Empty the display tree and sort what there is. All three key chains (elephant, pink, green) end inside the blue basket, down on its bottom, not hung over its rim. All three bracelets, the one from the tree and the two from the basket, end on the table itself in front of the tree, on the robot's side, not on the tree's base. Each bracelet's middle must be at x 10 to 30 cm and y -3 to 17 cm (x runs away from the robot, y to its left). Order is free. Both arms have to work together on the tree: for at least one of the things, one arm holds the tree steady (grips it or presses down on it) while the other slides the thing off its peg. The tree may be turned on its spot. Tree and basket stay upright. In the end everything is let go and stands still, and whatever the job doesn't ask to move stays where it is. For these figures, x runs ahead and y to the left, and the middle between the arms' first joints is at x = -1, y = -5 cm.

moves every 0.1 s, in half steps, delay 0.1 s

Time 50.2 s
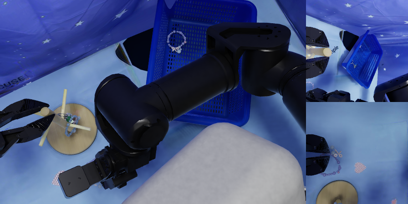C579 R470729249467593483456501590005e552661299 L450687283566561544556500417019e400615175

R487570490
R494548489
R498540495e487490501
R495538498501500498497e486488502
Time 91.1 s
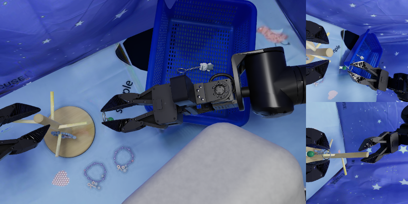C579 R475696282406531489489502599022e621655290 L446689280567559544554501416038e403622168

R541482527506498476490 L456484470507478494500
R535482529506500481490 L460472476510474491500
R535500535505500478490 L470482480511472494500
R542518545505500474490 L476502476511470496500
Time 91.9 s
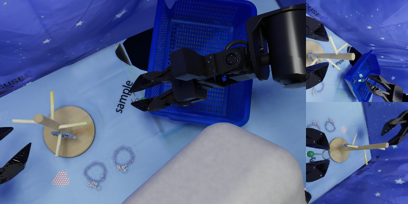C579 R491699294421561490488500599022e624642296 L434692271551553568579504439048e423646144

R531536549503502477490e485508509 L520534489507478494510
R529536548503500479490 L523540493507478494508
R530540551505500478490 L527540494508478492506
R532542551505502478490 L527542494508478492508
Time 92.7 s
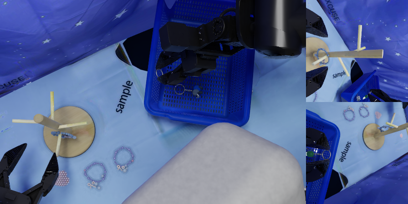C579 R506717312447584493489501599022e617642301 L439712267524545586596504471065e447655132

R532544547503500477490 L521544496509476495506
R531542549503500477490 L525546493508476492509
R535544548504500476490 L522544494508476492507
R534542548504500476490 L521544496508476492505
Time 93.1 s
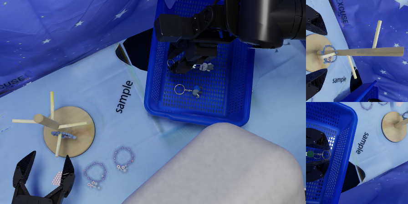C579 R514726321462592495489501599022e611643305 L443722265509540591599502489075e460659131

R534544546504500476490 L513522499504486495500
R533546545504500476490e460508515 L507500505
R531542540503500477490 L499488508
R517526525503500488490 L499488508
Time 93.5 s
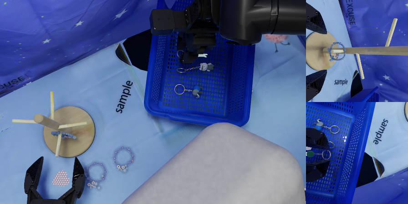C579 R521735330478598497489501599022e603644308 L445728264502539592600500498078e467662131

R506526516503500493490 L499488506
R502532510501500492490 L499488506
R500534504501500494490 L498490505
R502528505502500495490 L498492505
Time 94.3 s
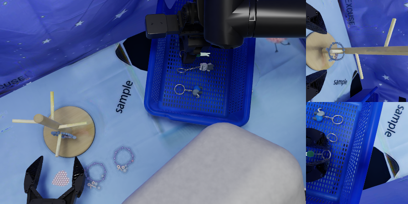C579 R523745333487599498489500599022e596647309 L445727264502539592600500498078e467662131

R500512504 L499494502
R500512504 L499494502
R502512505502500496490 L498494504
R500508504 L498494504
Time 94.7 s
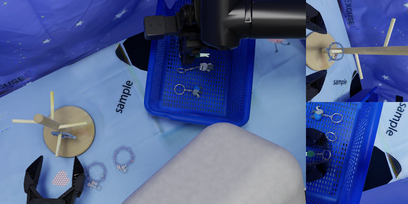C579 R523747333488599498489500599022e595648309 L445727264502539592600500498078e467662131

R501506503 L499494502
R501502503 L499494502
L498494504
R501502503 L499494502
R501504503 L499494502
R501504503 L498494504
L499494502
L499494502
L499494502
L499494502
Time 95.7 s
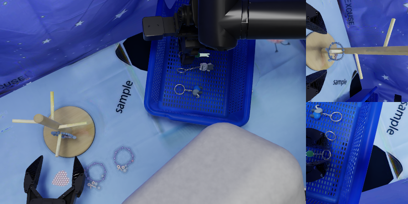C579 R522748333489599499489500599022e594648309 L445727264502539592600500497078e467662131

L499494502
L499496502
hold
hold
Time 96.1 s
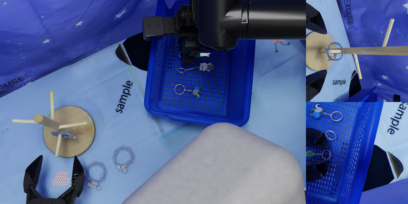C579 R523748334490599499489500599022e594648309 L445726265502538592600500497078e467662131

hold
R500498500499500502515 L500510529
R500498500499500502515 L501522557502498501500
R503500499500500500512 L501516547
R501470498500500500505 L502514534
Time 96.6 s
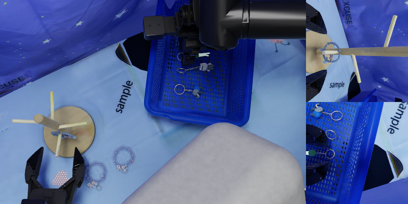C579 R523748334489599499489500599033e594647309 L445728271502537593600500498078e466667135

R503440499 L501518533500498500500
R499428502 L502516536
R497428501 L503512528
R501426498 L500510520
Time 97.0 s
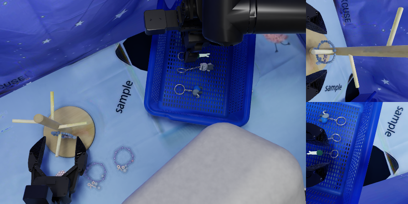C579 R524738334490599499489500599035e596643310 L445731277501537593600500499078e465672140

R499430502 L501508513
R499428502 L501506507498500499460
R500426500 L501504503498500499460
R497430501e506452511 L500502500500500500460
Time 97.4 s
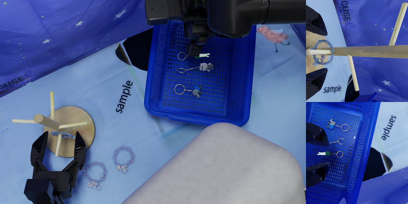C579 R525724334490599499489500599035e598637312 L445732280501537593600500499062e465673142

R498460499e503464508 L499488487500500500478
R501484503 L500478471500500500482
R502498496 L500474452500500500482
L500478445500500500482
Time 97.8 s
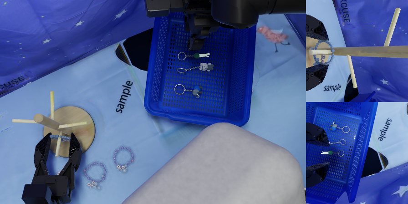C579 R524717334489599499489499599035e599632313 L445729276501537593600500499050e466671139

L500484450
L500486461
Re498482504 L499488467
Re498478504 L500492471
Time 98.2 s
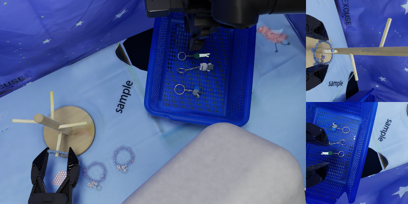C579 R524717333489599499489500599035e599631313 L445725267501537593600500499050e467663132

R504498506 L499494478
R503500503 L499494482
L499494487
L500496489
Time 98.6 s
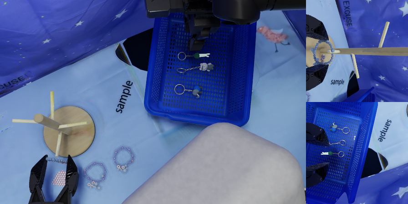C579 R524717334489599499489500599035e599629314 L445724263501537593600500499050e468660129

L500496489
Re497482503 L500496489
Re496478505 L499496488
R502498505 L500496491
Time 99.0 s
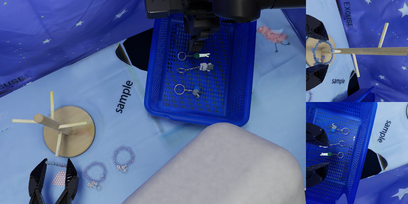C579 R524717333489599499489500599035e599627314 L445723261501537593600500499050e469658128

L500500496
hold
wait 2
L516512489484500502490
L532522481469500501490
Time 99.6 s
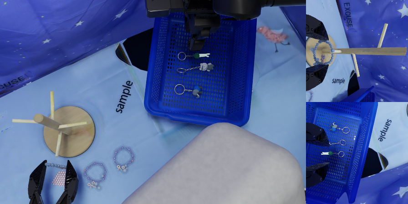C579 R524717334489599499489500599035e598626314 L445724259500539592600500500050e469657127

L542518479465502500490
L544516480465502500490
L544516480467502501490
L544514484467502501490
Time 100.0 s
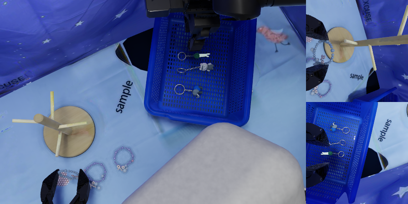C579 R524717334489599499489500599035e598626314 L452730254500562578600500500050e466655127

L544516484467502501490
L544510489470502500490
L542514488468502499490
L541512492470500500490
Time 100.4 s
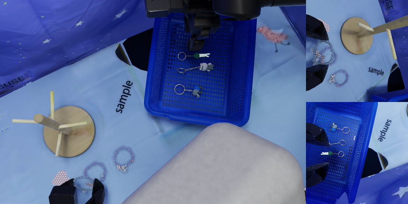C579 R524717334489599499489500599035e598626314 L461735247500581558600500500050e464663133

L540510494470500500490
L543514491477502498490
L521504503482502501490
L512514488471500502490e406538594
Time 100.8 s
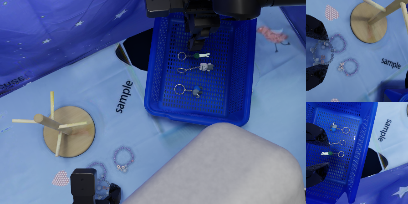C579 R524717334489599499489500599035e598626314 L470739245502590543600498499050e464677147

L510516483461498505490e391538614
L517522477450498504490e330506632
L516526468444500504490e289474650
L497532453445500506490e314462634
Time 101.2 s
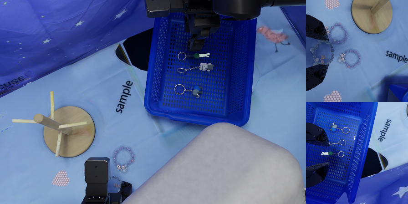C579 R524717334489599499489500599035e598626314 L478740247505594534600496499050e450680158

L469546442450500515490e368462601
L465544465470502513490e437476558
L494526489488502503490
L497518497493502501490
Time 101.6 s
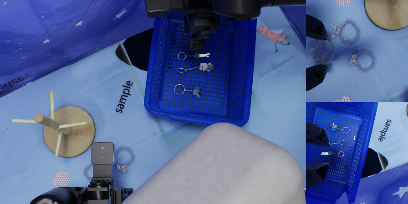C579 R524717334489599499489500599035e598626314 L476747240500600509600500500050e429676175

L501516498e481490522
L501516498496500500490e475486526
L495516496494502504490
L499514497495502502490
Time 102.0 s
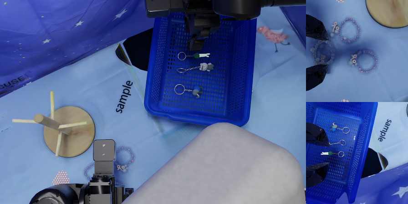C579 R524717334489599499489500599035e598626314 L476750240500600505600500500050e426675179

L500506500e489492515
Le486490511
L496500498
hold
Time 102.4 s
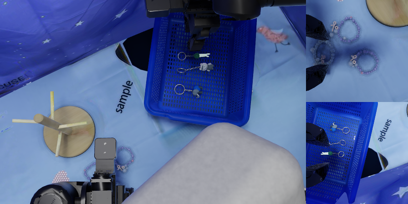C579 R524717334489599499489500599035e598626314 L476751240500600504600500499050e425674181

hold
L498500499500500500518
L498500499500500500518
L500500500500500500514
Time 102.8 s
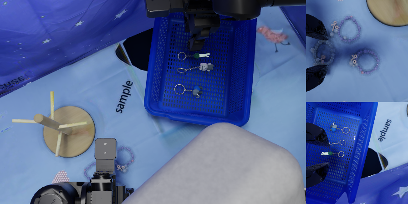C579 R524717334489599499489500599035e598626314 L476751239500600504600500499055e425674181

L500500500500500500506
hold
hold
hold
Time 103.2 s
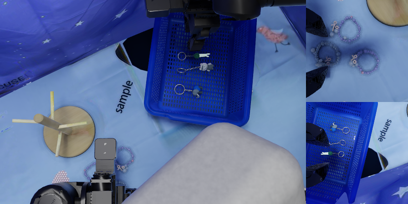C579 R524717334489599499489500599035e598626314 L476751239500600504600500499065e423673182

hold
L500454500
L498408499
L498390505e406404564
L491392500e409390571
L490392498
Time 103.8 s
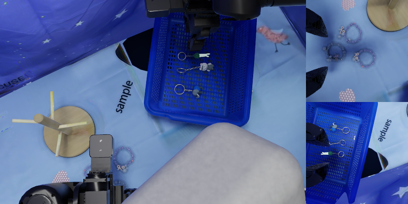C579 R524717334489599499489500599035e598626314 L477734239501600503600499501065e413662189

L491390500
L494436504e469434535
L494480504
hold
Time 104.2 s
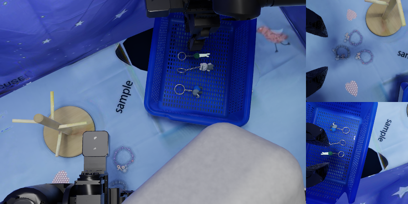C579 R524717334489599499489500599035e598626314 L476717239500600504600500500065e404646197

hold
hold
hold
hold
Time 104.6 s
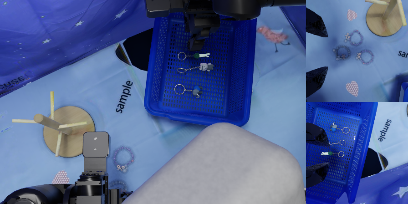C579 R524717334489599499489500599035e598626314 L476717239500600503600500499065e404646198

hold
hold
hold
hold
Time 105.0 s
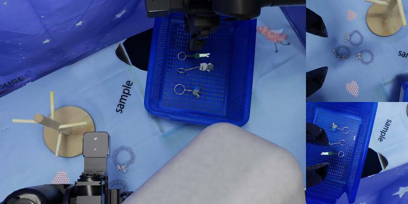C579 R524717334489599499489500599035e598626314 L476717239500600504600500499065e404646198

hold
hold
hold
hold
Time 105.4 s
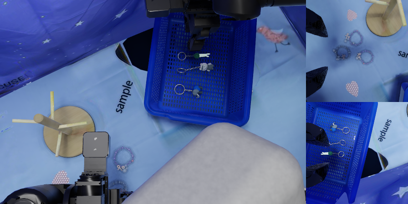C579 R524717334489599499489500599035e598626314 L476717239500600504600500499065e404646198

done
